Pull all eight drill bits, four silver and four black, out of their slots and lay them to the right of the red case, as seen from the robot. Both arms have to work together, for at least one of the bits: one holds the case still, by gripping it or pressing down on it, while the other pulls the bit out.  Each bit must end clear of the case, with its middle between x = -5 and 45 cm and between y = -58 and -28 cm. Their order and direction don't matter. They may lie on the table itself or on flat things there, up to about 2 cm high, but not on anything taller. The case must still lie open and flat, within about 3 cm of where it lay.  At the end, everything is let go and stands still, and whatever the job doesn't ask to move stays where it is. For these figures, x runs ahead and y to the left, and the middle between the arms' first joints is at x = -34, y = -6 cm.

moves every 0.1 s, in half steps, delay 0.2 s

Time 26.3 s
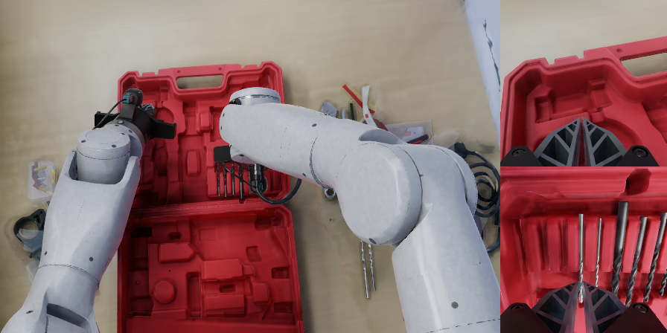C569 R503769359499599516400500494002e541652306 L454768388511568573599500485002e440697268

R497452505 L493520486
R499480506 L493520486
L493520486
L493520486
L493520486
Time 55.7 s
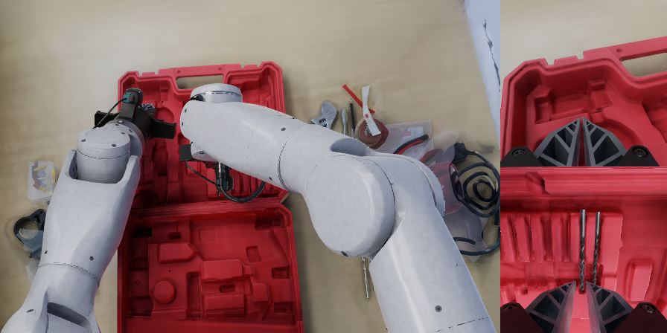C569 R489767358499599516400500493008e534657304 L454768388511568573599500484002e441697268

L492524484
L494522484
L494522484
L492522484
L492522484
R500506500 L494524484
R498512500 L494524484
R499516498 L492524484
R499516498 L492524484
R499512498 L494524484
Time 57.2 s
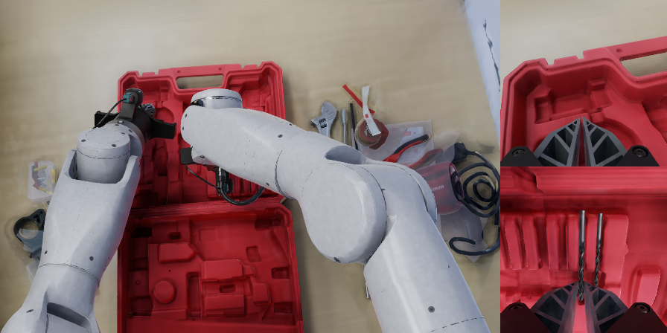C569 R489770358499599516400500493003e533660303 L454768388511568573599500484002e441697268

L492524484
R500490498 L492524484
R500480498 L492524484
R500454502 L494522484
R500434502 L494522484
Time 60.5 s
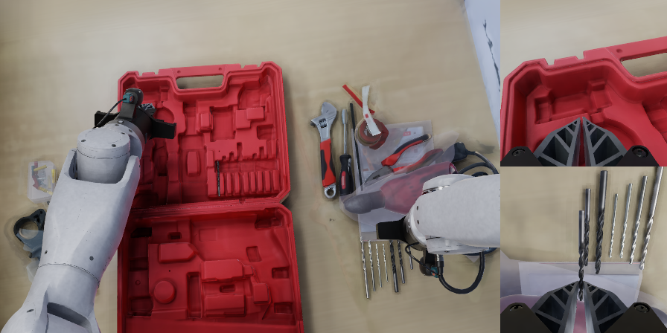C569 R570766324499599516400500495003e591629294 L454768388511568573599500484002e441697268

R501534494 L492524484
R500518500500500500514 L492524484
R500508500500500500505 L492524484
L494524484
L494526484
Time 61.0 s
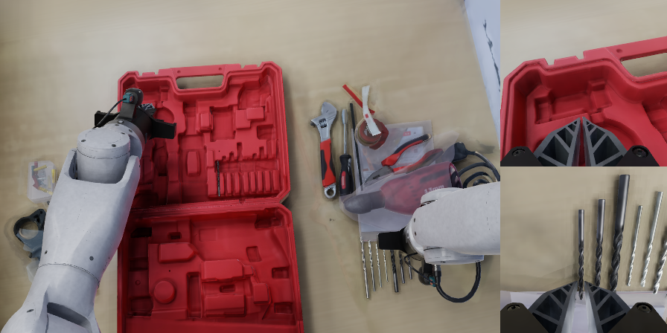C569 R570773323500599516400500496010e590636297 L454768388511568573599500484002e441697268

L492526484
L492524484
L492522484
L492522484
L492522484
L492522484
R500478500 L492522484
R500454500 L492524484
R479422509 L492524484
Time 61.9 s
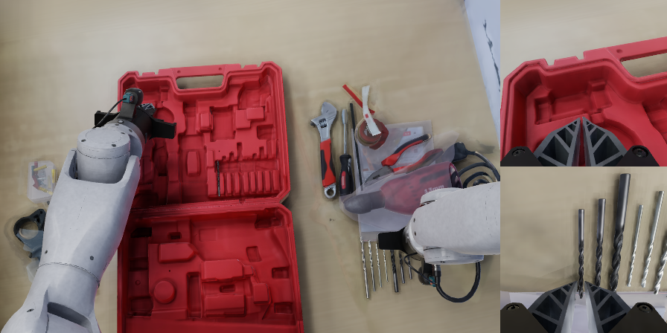C569 R570772323499599516400500496006e590634297 L454768388511568573599500484002e441697268

R456402520 L492524484
R414428541 L492524484
R384464555502496500500 L492524484
R372492554500494500500 L492524484
R373502550 L492526484
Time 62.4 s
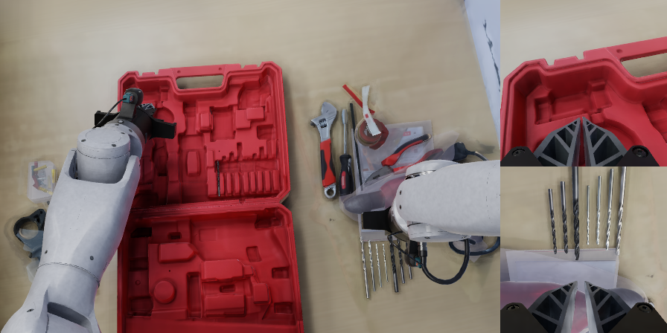C569 R558757328499599516400500497006e586625295 L454768388511568573599500484002e441697268

R373504548 L492526484
R373502548 L492524484
R373502550 L492522482
R371504549500494500500 L492522482
R371504549 L492524484
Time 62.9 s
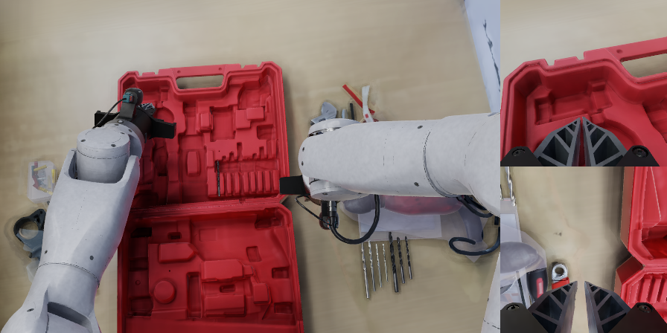C569 R524756343499599515400500496006e563632304 L454768388511568573599500484002e441697268

R371504549 L492524484
R376510546 L492524484
R383516542 L494524484
R417538528 L494524484
R445558514 L492524484
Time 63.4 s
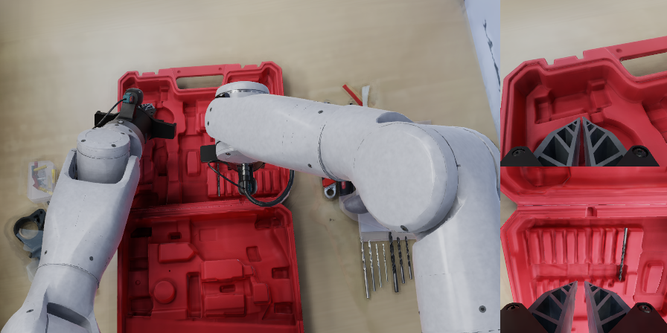C569 R493757356499599515400500494006e542645306 L454768388512568573599500484002e441697268

R479556501 L492524484
R495542497 L492524484
R502520500 L492524484
R502508499 L492524484
L494524484
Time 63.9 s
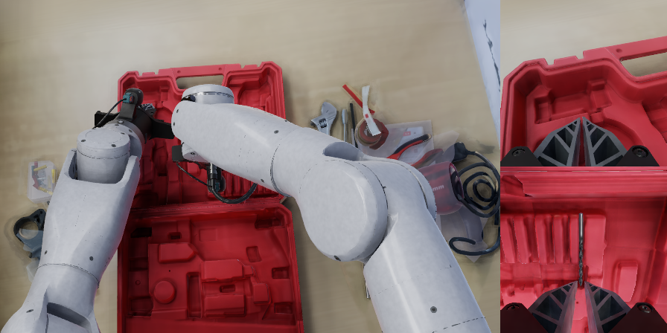C569 R486767357498599515400499494006e532658303 L454768388512568573599500484002e441697268

L494524484
L492526484
L492524484
L492524484
L492522484
L492522484
R500506502 L492522484
R500512502 L492522484
R500516500 L492522484
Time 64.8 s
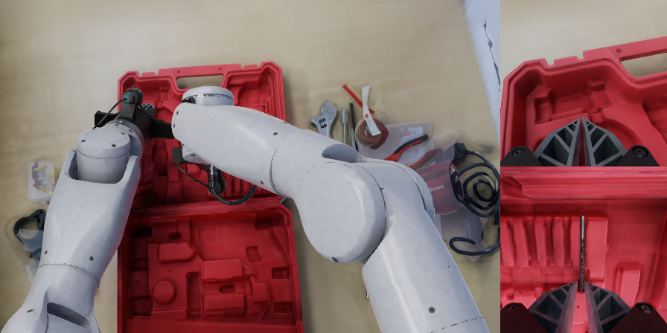C569 R486767358499599515400500494006e531659303 L454768388512568573599500484002e441697268

R500516498 L492524484
R500512498 L494524484
R500508498 L492524484
R500504500500500500494 L492526484
R500504500500500500494 L492526484
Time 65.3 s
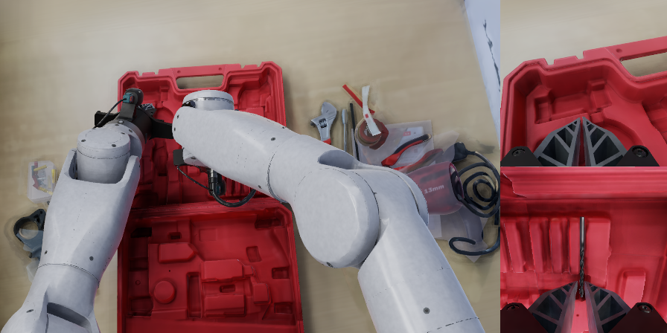C569 R486770358499599516400500494006e531661302 L454768388512568573599500484002e441697268

R500504498 L492524484
R501504496 L492524484
R501502496 L492524484
R501492496 L492524484
R501484496 L492524484
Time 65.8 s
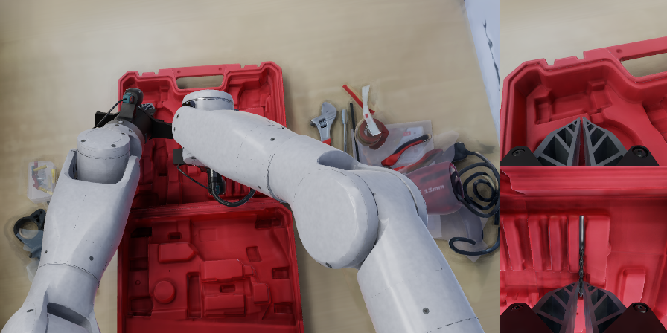C569 R486770358499599516400500494002e531660302 L454768388512568573599500484002e441697268

R501456502 L492524484
R501434504 L492522484
R501452506 L492522484
R501480506 L492522484
L494522484
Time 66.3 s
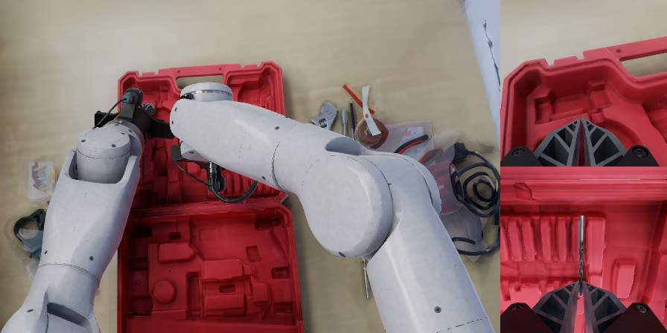C569 R486761358499599516400500493002e533654304 L454768388512568573599500484002e441697268

L494522484
L492524484
L492524484
L492524484
L492524484
R509478496 L492520484496498501500
R521458491 L494516484
R569462477 L494506484500498500500
R610476462 L493494488502498499500
R639488453 L491482487506498499500
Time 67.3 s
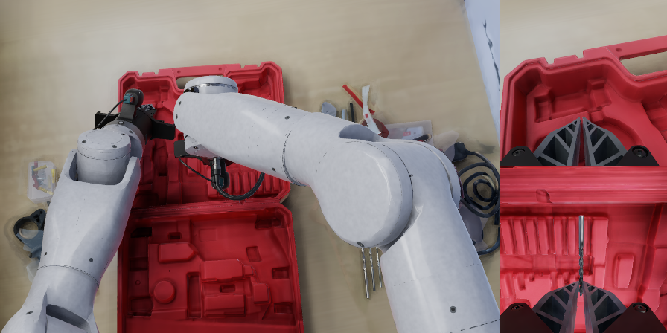C569 R490757355498599516400499493002e538647305 L454768387511568573599500485002e440698267

R641492451 L492470490509498498500
R642496448 L494470484509498498500
R640498447500504500498 L493468480509498498500
R638498447 L493472478507500498540
R638498447 L491476477506500499540
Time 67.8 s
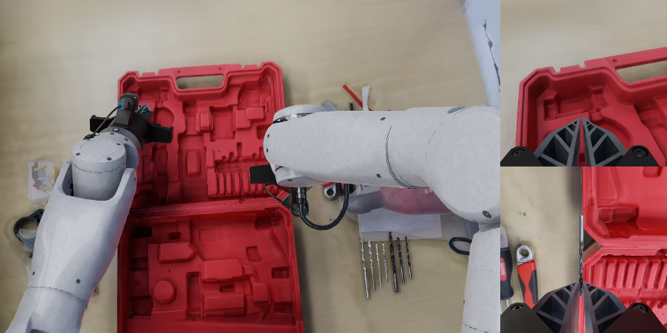C569 R525755342499599516400500493002e564630303 L453761384511562578599500486002e434702259

R638498447 L490484481504498501540
R638498447498506500498 L494490484502498500540
R632508447498506500498 L496496493502500499536
R625518452 L495500497500500500521
R592548460 L495502497500498500507
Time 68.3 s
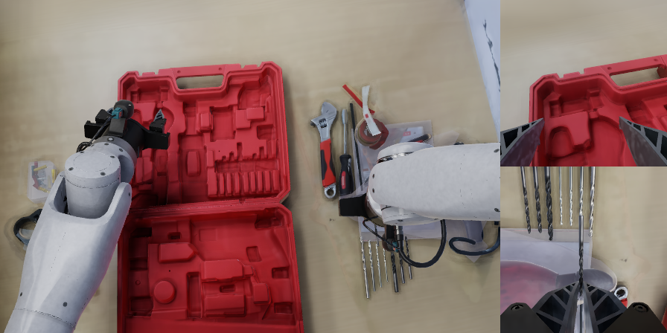C569 R559755330500599516400501494002e585625296 L452757380512559580599500485076e430705253

R562570472 L494502499
R535576482 L496502499
R520572486 L496502499
R506552493 L496502499
R501536494
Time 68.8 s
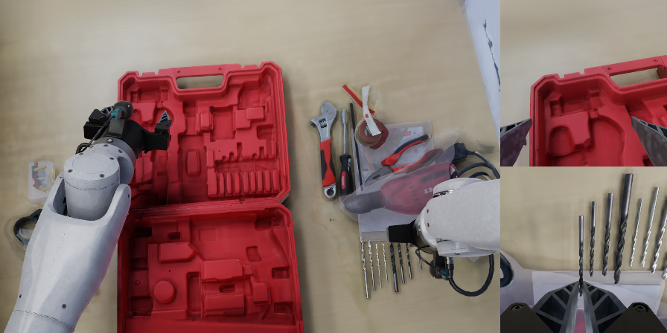C569 R573768324500599516400500496002e593631294 L452757380512559580599500486082e430705253

R500518498500500500514
R500508498500500500507
hold
hold
hold
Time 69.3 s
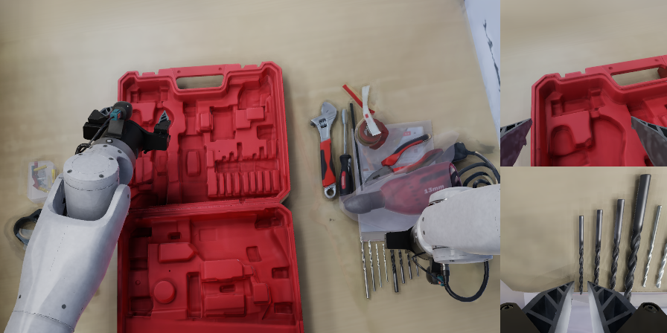C569 R573774323500599516400500496008e592636296 L452757380511559580599500486082e430705253

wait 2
R498476501
R498452501
R484416498500500500540
R468394495502500500540
R451404497503500503540
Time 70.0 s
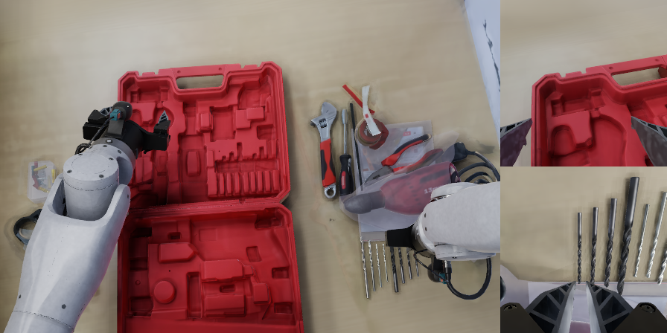C569 R573768323500599515400501495014e592631294 L452757380511559580599500486082e430705253

R448424496502500500540
R460450495500498500530
R467466498502498500514
R486486497
R494494499
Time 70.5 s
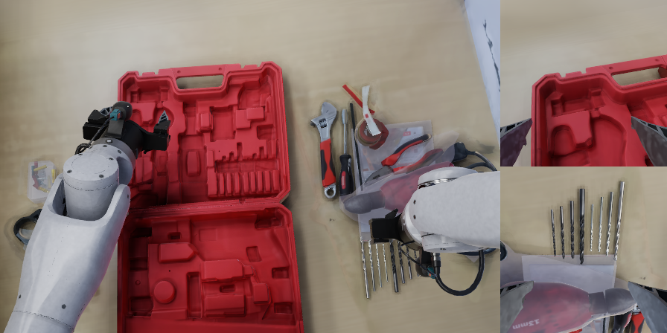C569 R562749321499599516400500496081e592618288 L452757380511559580599500486082e430705253

hold
hold
hold
hold
hold
